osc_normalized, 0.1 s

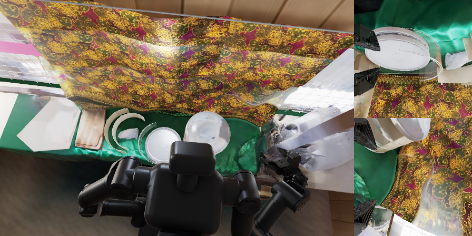R 261 -446 360, 75 30 -59, 35 -94 -4, 95. L 114 167 126, 87 -10 -48, 48 -5 87, 36. Camera -32 41 1500, 34 2 -94, 12 -99 2

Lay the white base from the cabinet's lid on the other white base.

done
